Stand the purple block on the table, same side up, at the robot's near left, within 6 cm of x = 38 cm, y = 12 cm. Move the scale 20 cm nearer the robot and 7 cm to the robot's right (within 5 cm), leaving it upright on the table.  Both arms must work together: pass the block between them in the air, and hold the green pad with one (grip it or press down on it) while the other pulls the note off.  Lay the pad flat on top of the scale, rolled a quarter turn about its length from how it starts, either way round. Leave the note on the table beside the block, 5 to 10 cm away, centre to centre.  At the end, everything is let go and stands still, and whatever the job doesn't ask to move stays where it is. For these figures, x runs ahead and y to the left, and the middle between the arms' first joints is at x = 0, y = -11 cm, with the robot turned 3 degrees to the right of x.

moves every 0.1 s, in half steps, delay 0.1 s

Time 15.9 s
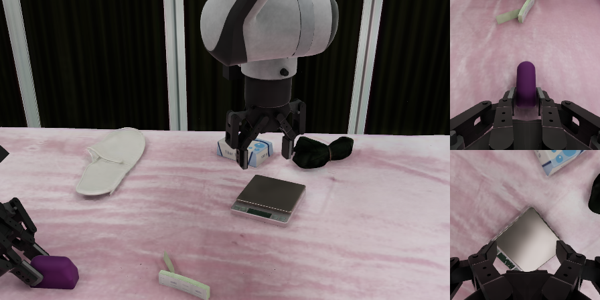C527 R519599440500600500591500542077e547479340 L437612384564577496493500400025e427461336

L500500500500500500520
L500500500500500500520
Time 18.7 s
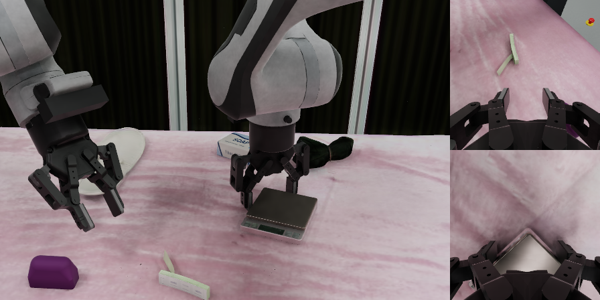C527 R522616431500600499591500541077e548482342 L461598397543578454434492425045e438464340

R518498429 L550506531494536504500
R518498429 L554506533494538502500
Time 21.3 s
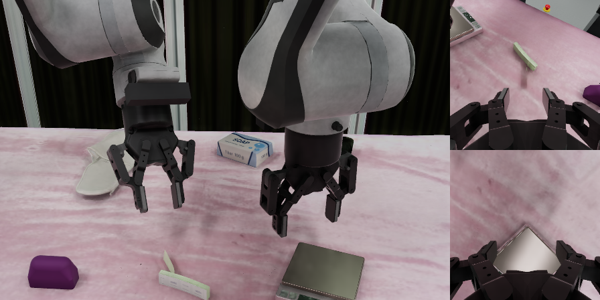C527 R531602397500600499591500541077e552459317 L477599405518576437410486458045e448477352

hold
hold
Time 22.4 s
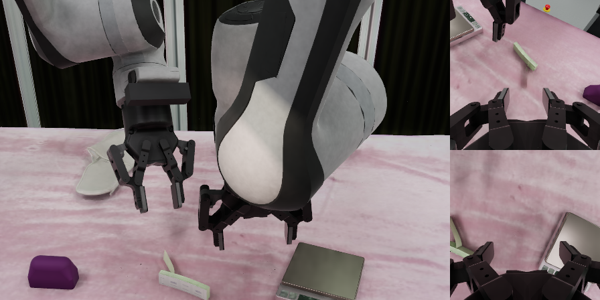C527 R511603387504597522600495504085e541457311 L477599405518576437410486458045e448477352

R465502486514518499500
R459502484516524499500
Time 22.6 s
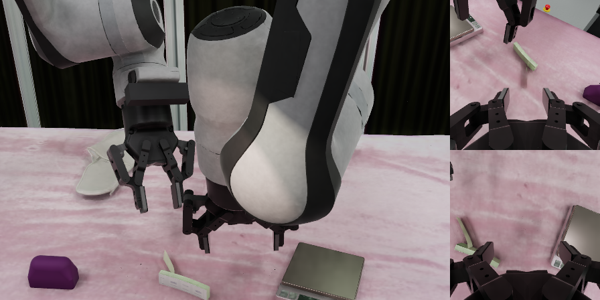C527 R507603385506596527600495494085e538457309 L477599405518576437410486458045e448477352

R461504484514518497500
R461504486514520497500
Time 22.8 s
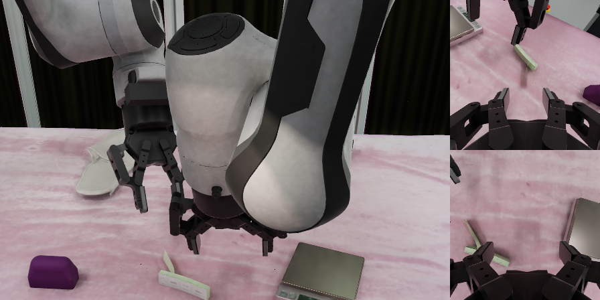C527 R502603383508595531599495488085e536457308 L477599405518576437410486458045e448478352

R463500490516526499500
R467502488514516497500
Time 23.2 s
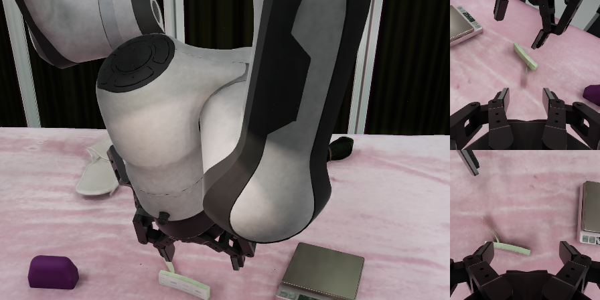C527 R495603379514592537596496474085e531457306 L477599405518576437410486458045e448478352

R471502492512514499500
R473502489510512497500
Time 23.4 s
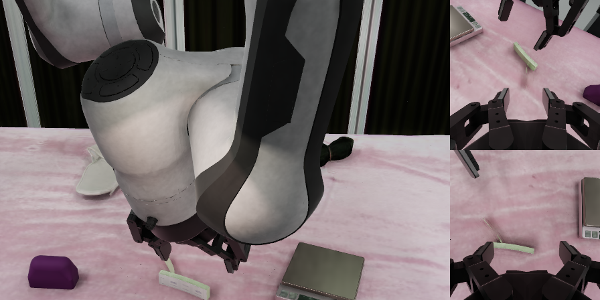C527 R492603378516590540595497468085e529457305 L477599405518576437410486458045e448478352

R484500495508510498500
R488500499506508500500
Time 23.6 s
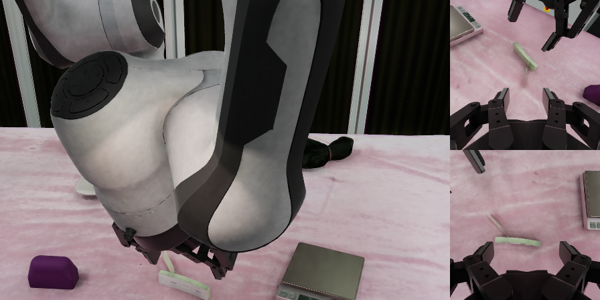C527 R490603377519589542593498464085e527458304 L477599405518576437410486458045e448478352

R484500497506508500500
R486502497506508500500
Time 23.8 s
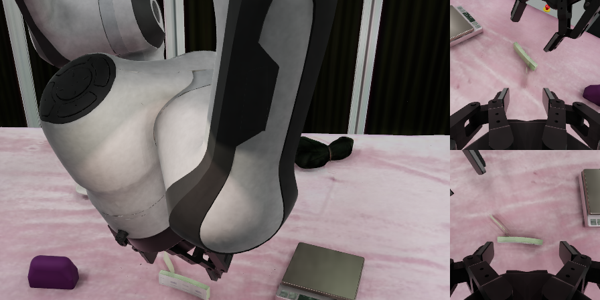C527 R488603376519588543592499461085e527458304 L477599405518576437410486458045e448478352

R486502497506508500500
R488502499504506500500
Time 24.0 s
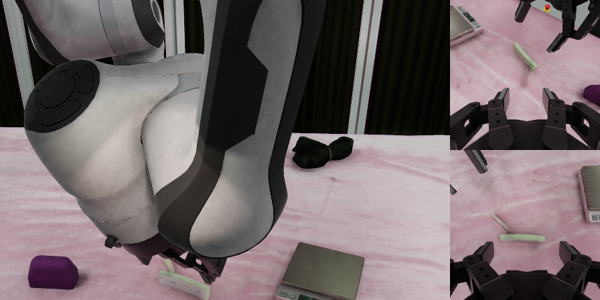C527 R487603376520588544591500458085e526458304 L477599405518576437410486458045e448478352

R490500499504504498500
R494500500
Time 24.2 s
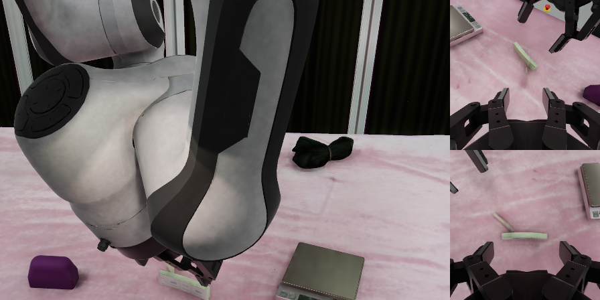C527 R485603375521587545590500457085e525458304 L477599405518576437410486458045e448478352

hold
hold
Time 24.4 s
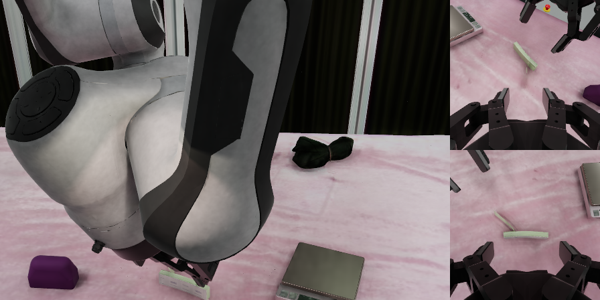C527 R485603375521587545590500457085e525458303 L477599405518576437410486458045e448478352

R502500504
hold
hold
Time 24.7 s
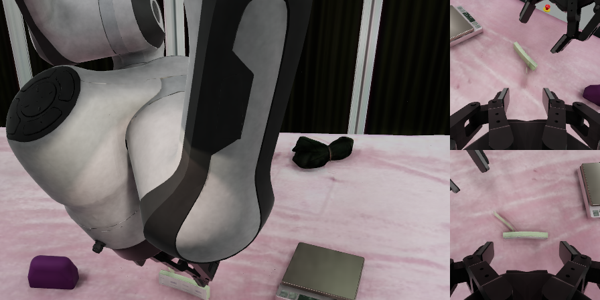C527 R485603375522587545590500457085e525458303 L477599405518576437410486458045e448478352

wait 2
R503514514500502500500
R507526524
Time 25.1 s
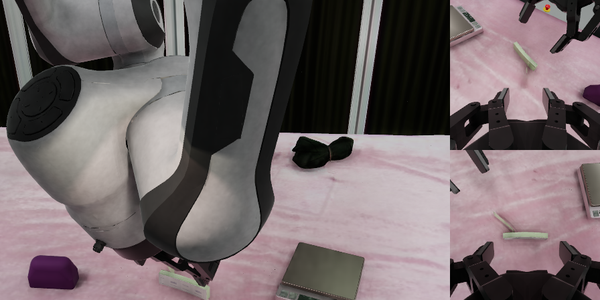C527 R486604376522587545590500456085e524459304 L477599405518576437410487458045e448478352

R505524520
R503520510
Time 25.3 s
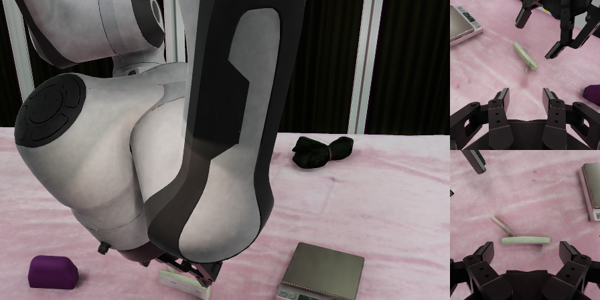C527 R487607379523587544590499456085e522461306 L477599405518576437410487458045e448478352

R500516504
R500518504
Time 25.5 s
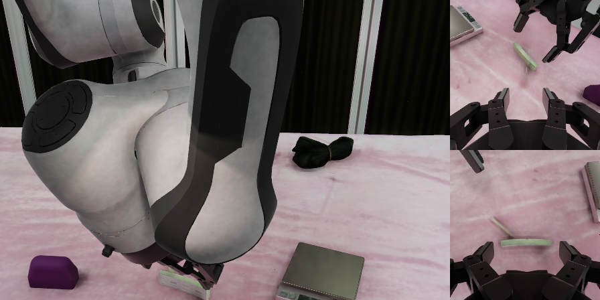C527 R487608379522587545590500456085e521462307 L477599405518576437410487458045e448478352

R500518506
R500512506
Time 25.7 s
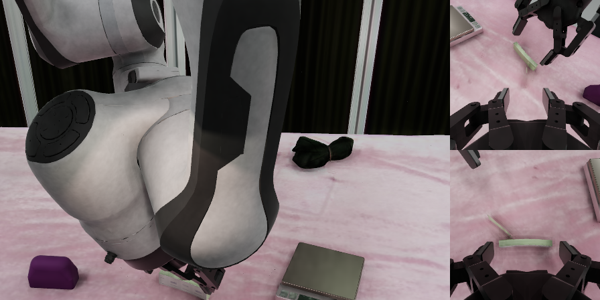C527 R487610379522587544590499456085e520463308 L477599405518576437410486458045e448478352

R502514504
R500516504
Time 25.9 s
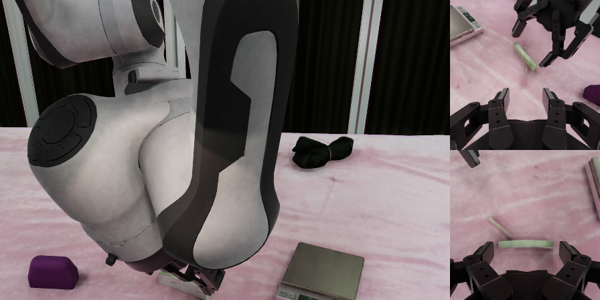C527 R487612380522587545590500456085e519464309 L477599405518576437410486458045e448478352

R500514504
R500512506
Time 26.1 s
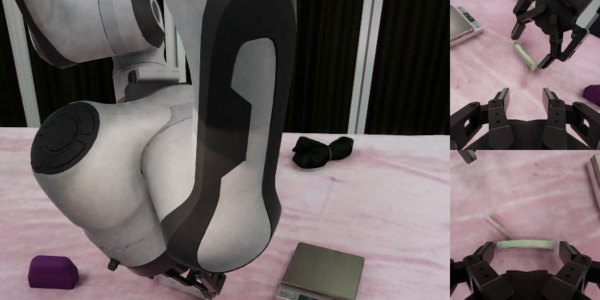C527 R487613380522587545590499456085e518465310 L477599405518576437410486458045e448478352

R500510504
R498506502500502500460
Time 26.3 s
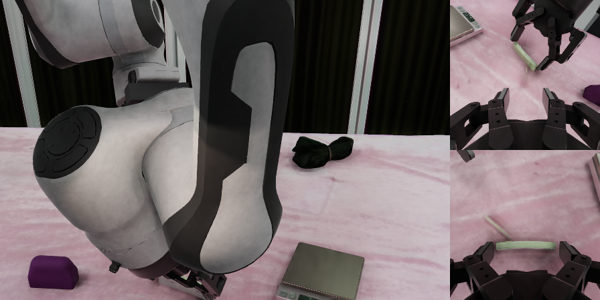C527 R488614380522587545590500456085e517465311 L477599405518576437410486458045e448478352

R498500500500502500460
R500498500500500500460
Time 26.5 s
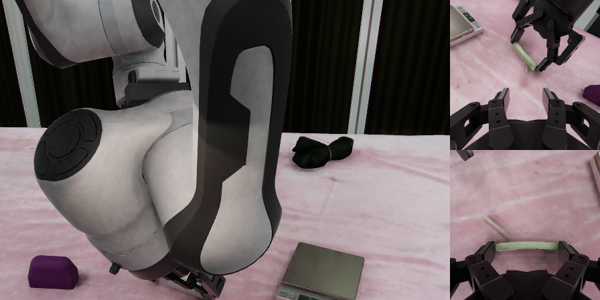C527 R488615381523587545589500455078e517466311 L477599405518576437410486458045e448478352

R500500500500500500460
R500500500500500500460
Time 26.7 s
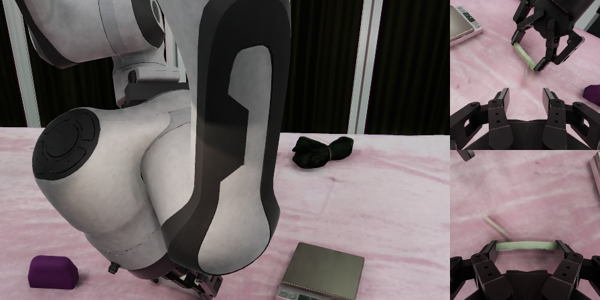C527 R487615381523587545589500455073e517466311 L477599405518576437410486458045e448478352

R500500500500500500460
hold
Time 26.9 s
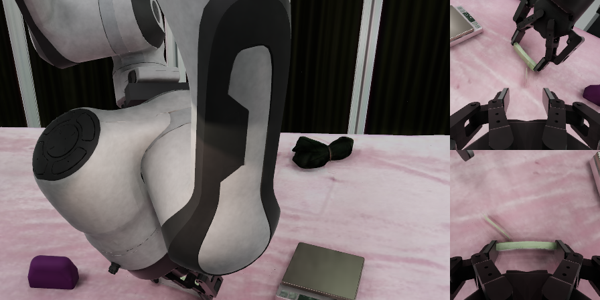C527 R487615381523587545589500455073e517466311 L477599405518576437410486458045e448478352

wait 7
L503514488500500500475
L507530476500502500475
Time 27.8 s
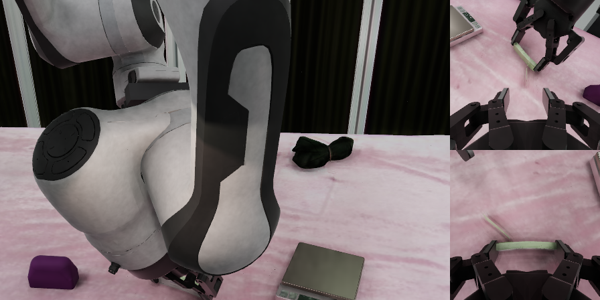C527 R487615381523587545589500455073e517466311 L477600405518576437410486458041e448478352

L508544466500502500479
L508544464500502502489
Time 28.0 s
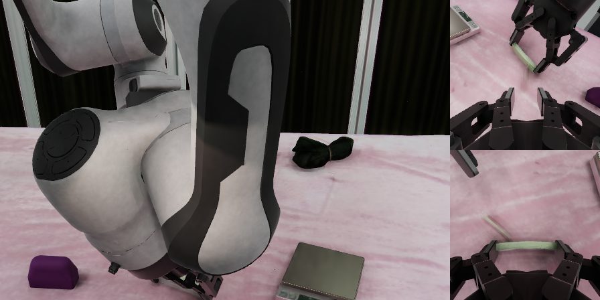C527 R487615381523587545589500455073e517466311 L478603402517575437410486459026e448478352

L507532474
L505524480
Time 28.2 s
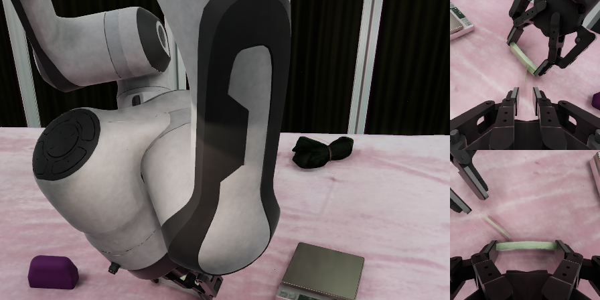C527 R487615381523587545589500455073e517466311 L479608398516575436410485460020e449478352

L505522484
L503524482
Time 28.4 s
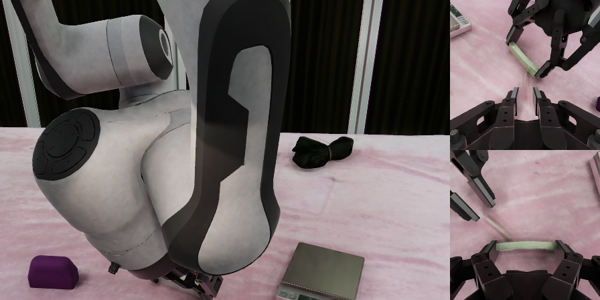C527 R487615381523587545589500455073e517466311 L479610396516575436410485460020e450479353

L503516488502500498480
L502504496502500500480
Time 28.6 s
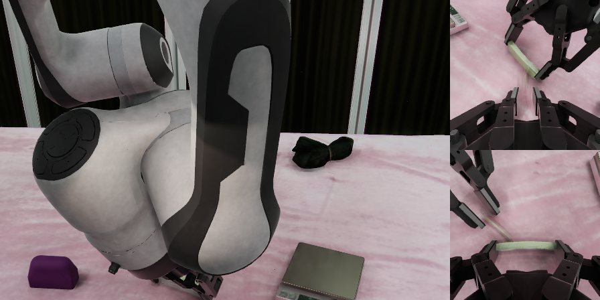C527 R487615381523587545589500455073e517466311 L480612395516575436410485460018e450479353

L500498502502500500484
L498496500502500500494
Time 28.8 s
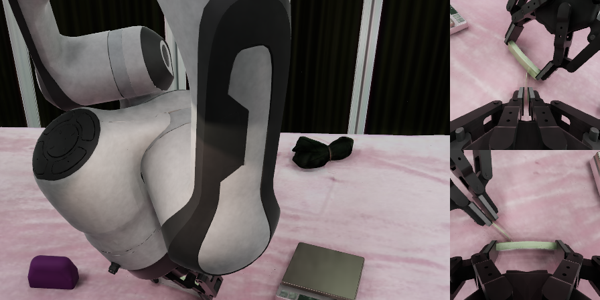C527 R488615381523587545589499455073e517466311 L480612395517576437410486459002e450479353

hold
hold
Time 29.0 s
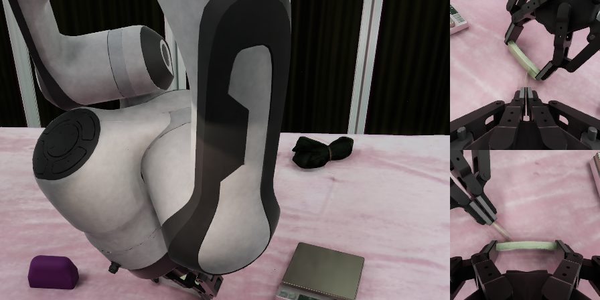C527 R487615381523587545589499455073e517466311 L480612395517576437410486459002e450479353

hold
hold
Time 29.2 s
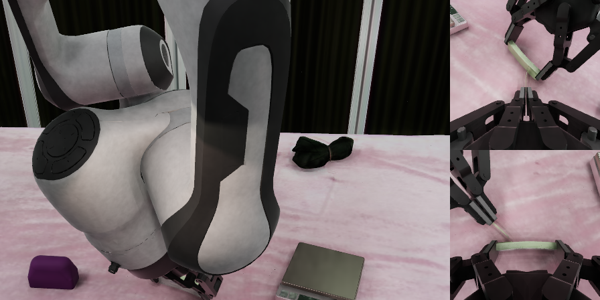C527 R487614381523587545589500455073e517466311 L480612395517576437410486459002e450479352

hold
hold
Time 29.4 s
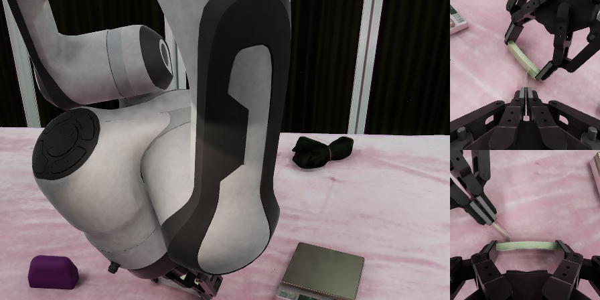C527 R487614381523587545589500455073e517466311 L480612395517576437410486459002e450478352

hold
L505498510
L509496520
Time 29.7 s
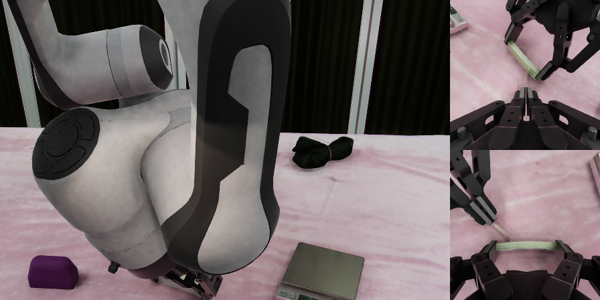C527 R487614381523587545589500455073e517466311 L480612395517576437410486459002e450479352

L503490526500496498498
L495488524500492496498
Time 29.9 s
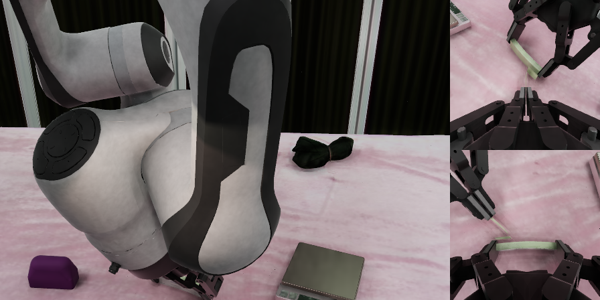C527 R488615381523587545589499455073e517466311 L480611397517576438410487459002e450479353

L467486518504484492498
L449480513507480488498
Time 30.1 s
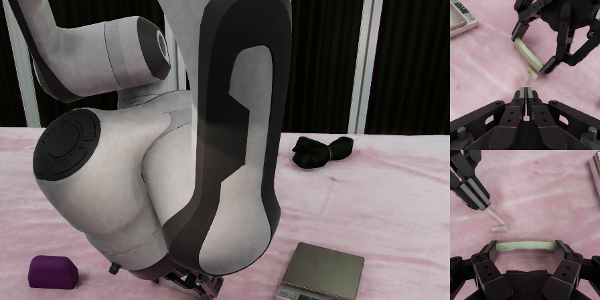C527 R488615381523587544589499455073e517466311 L479610400521576439411489455002e448478353

R506478500 L436476510509476485498
R514458499 L440482507509476485498
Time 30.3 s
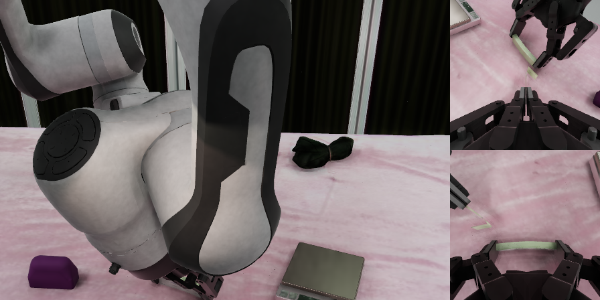C527 R488614381523587545589499455073e518465311 L473607401530577443415494448002e444475351

R530450500490500505490 L442498507506486492498
R538458500480500509490 L440504503
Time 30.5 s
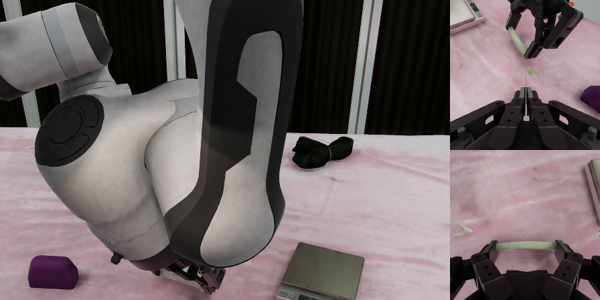C527 R489610381522587544590500456073e521463309 L466605402538577448419500441002e440472349

R542480504471500516490 L440510503
R540490504467500516490 L438512503
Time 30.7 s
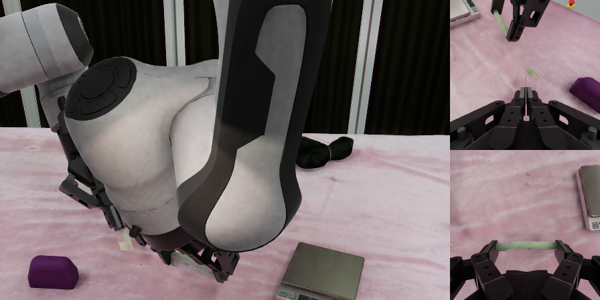C527 R493606381518591537590500455073e527460309 L460605402538577449420501440002e437472349

R540496500463500516490 L454522503
R536496500465500516490 L472526502
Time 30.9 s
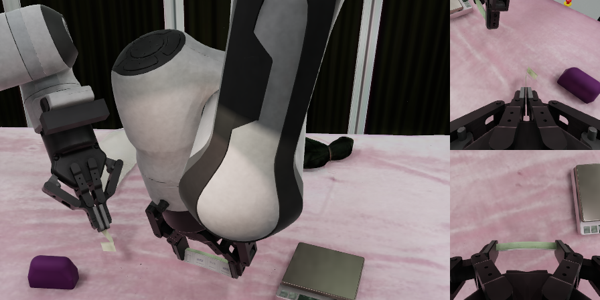C527 R499606382512597523589500455073e533458310 L453607403539577449420501440002e435473350

R522494499477500511490 L494520502
R526496501475500513490 L498520504
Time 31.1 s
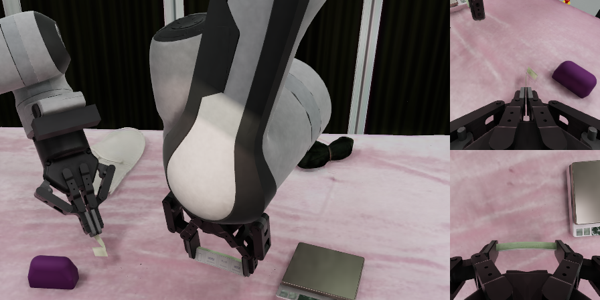C527 R502606382507599513589500455073e537458311 L452609403538577449420500441002e435474351

R530496498469498516490 L498524502
R542494506461500520490 L498522502
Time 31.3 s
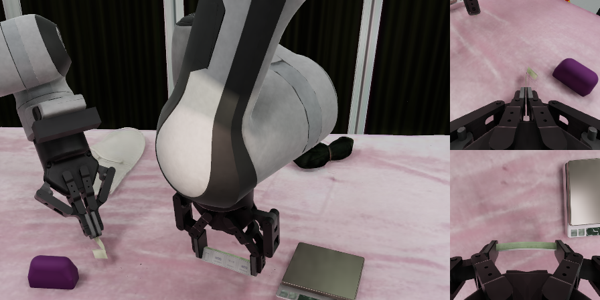C527 R504606382504600507589500455073e539458312 L452610403538577449419500441002e435475352

R545492510463500518490 L500512502
R532496502463498518490 L502500504
